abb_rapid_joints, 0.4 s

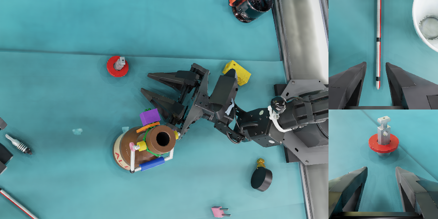R joints 2 29 54 35 -71 -4, 81 -60 28, 49 84 -22, 86 -50 0, 29. L joints 0 -25 68 -45 28 79, -72 241 54, -35 -39 -85, -72 69 -2, 21. Camera -114 199 696, 19 -38 -90, -9 -92 37
T_ROB_R: MoveAbsJ [2.2,28.8,53.9,34.9,-71.2,-4.2], vmax, fine, tool0;
T_ROB_R: g_MoveTo 29.5;
T_ROB_L: MoveAbsJ [0.1,-25.5,68.1,-45.2,28.2,79.3], vmax, fine, tool0;
T_ROB_L: g_MoveTo 20.6;

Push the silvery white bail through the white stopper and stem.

T_ROB_R: g_MoveTo 30.3;
T_ROB_L: MoveAbsJ [0.3,-24.2,68.8,-46.0,28.6,79.9], vmax, fine, tool0;
T_ROB_L: g_MoveTo 20.1;
